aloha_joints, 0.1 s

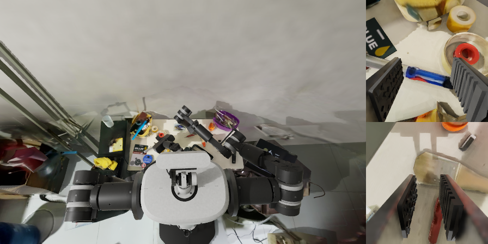R joints -49 108 48 -57 -14 105 99, 546 -91 67, 25 -42 -87, -87 -49 -1, 21. L joints -93 -105 156 -92 48 116 -93, 443 181 72, 49 47 -73, 69 -72 1, 45. Camera -149 -2 1327, 51 0 -86, -3 -100 -2
[-1.621, -1.830, 2.731, -1.614, 0.846, 2.026, -1.619, 0.56, -0.850, 1.882, 0.840, -0.997, -0.243, 1.828, 1.735, 0.26]

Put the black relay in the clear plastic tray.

[-1.625, -1.838, 2.729, -1.608, 0.841, 2.024, -1.618, 0.54, -0.842, 1.874, 0.950, -0.948, -0.273, 1.901, 1.911, 0.25]
